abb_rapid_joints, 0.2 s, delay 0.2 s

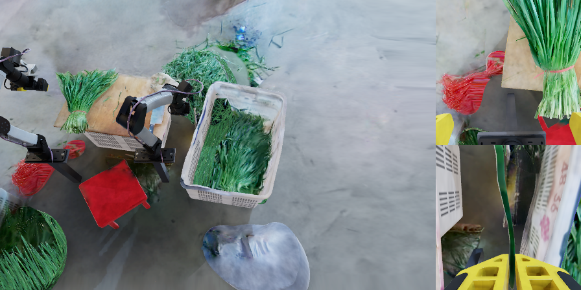R joints -36 78 48 -47 -3 -31, 214 -424 81, 21 -8 -97, -9 -99 6, 4. L joints 0 76 86 -86 0 0, 243 277 252, 24 0 -97, -1 -100 0, 93. Camera -618 -603 1333, 46 0 -89, -1 -100 0
T_ROB_R: MoveAbsJ [-36.3,77.9,47.7,-47.3,-3.4,-31.0], vmax, fine, tool0;
T_ROB_R: g_MoveTo 4.4;
T_ROB_L: MoveAbsJ [-0.5,75.8,85.8,-86.1,0.0,0.1], vmax, fine, tool0;
T_ROB_L: g_MoveTo 93.4;

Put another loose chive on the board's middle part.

T_ROB_R: MoveAbsJ [-0.9,73.6,45.1,-49.5,2.9,8.2], vmax, fine, tool0;
T_ROB_R: g_MoveTo 1.2;
T_ROB_L: g_MoveTo 94.4;
